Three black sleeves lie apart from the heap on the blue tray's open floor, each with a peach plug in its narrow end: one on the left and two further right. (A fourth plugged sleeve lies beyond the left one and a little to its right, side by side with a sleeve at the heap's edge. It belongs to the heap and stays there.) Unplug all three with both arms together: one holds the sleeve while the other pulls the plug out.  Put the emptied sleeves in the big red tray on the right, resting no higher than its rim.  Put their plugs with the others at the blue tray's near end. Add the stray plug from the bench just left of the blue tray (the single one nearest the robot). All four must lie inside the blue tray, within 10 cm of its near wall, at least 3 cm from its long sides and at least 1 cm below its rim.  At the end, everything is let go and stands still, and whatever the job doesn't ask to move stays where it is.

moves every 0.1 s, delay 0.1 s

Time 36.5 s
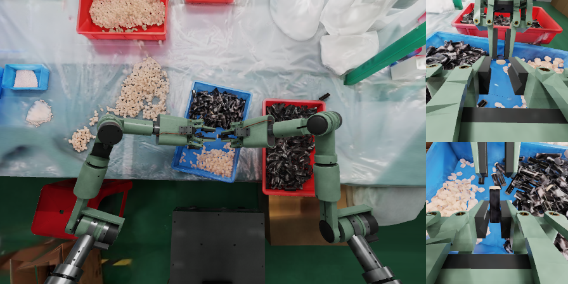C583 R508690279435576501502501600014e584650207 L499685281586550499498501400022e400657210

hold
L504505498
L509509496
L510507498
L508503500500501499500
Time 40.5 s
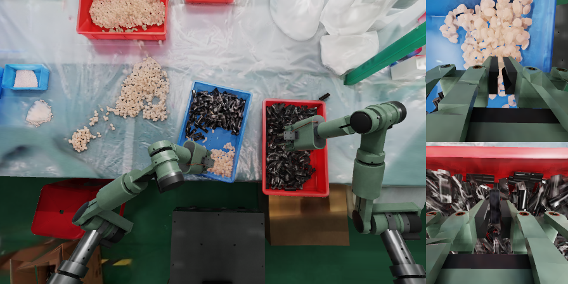C583 R564695276479598499501502600014e606649213 L495699255533594493476501403006e410648218

R500500500500500499516 L500500500500500500518
R499500500500500500515 L500500500500500500513
R500500500500500500505
hold
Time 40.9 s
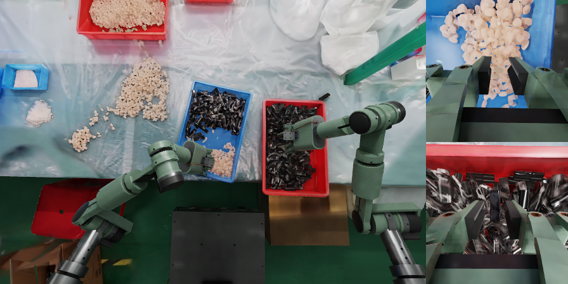C583 R564695276479598499501502600028e606648213 L495699255533594493476501403023e410647218

hold
hold
R502489501 L496488502
R504477502 L491476504500499499500
R488477500501502501500 L483467522498495484500
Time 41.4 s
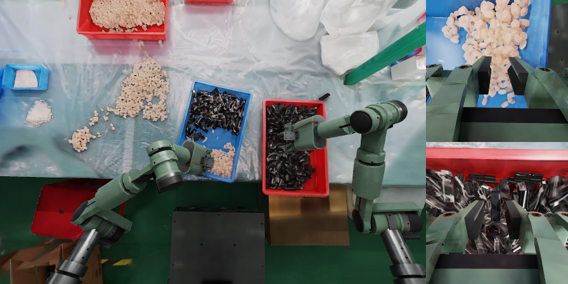C583 R564691275480598498501502600028e604647214 L494695256533594493476501403023e406648218

R472481497501503502500 L476461538496492471500
R452491494500502502500 L469464548495488464500
R440499493500503502500 L470468550494487461500
R435501492500504503500 L478476537495490470500
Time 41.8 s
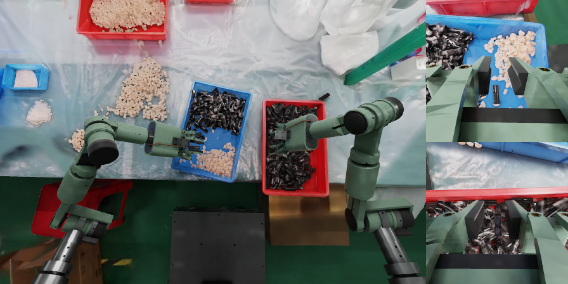C583 R546686274476597500507501600028e595645215 L484678275576565496492503400023e391651215

R435501492500504503500 L485485524497493481500
R433501492501503503500 L494492511498497491500
R435500492501503503500 L498498502
R436500492500504503500
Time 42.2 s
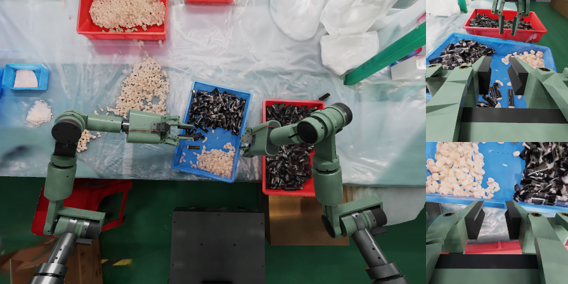C583 R518687271472596503513501599028e578643211 L480674281586551499498501400023e386654212

R435500492501504503500
R438504492501503503500
R442508493501503503500
R461515494
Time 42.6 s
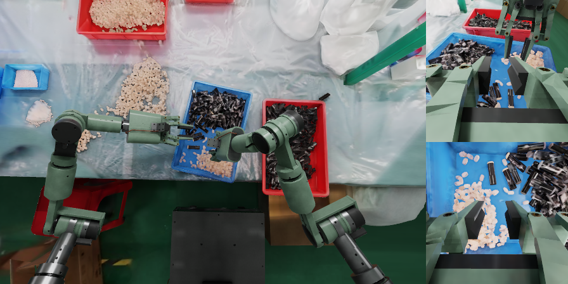C583 R490690268468594506519501598028e564639208 L480674281586551499498501400023e386654212

R479519496500501501500
R485522501e499498501
R485523504e498494504
R490517505
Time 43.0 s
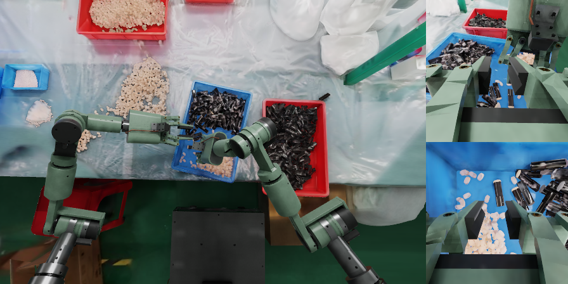C583 R483698268467594505520501598028e561638207 L480674281586551499498501400023e386654212

R493510503
R497505502
hold
hold
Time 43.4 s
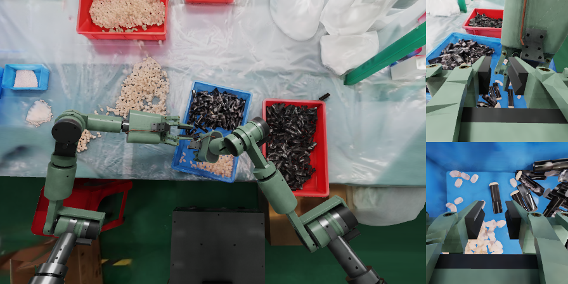C583 R482701269468594506520501598028e560636207 L480674281586551499498501400023e386654212

hold
hold
R497501501500500500472
R495502502500500500472
R494504502500500500483
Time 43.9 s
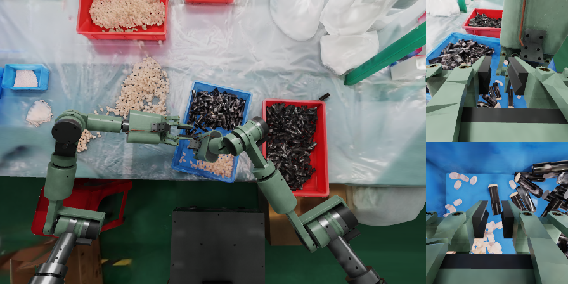C583 R481702270468594506520501598000e559635208 L480674281586551499498501400023e386654212

R497503502
hold
hold
hold
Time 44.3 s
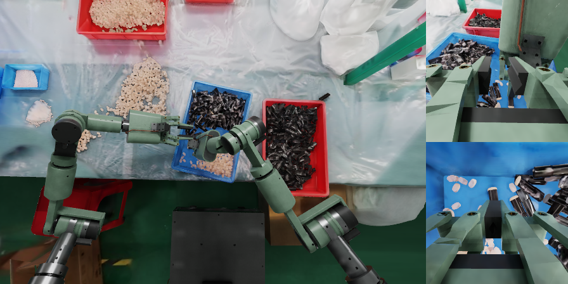C583 R480703270468594506520501598000e558635207 L479674281586551499498501400023e386654212

R498507499
R497514499499501501500
R496510500499509501500
R498503501500509500500
hold
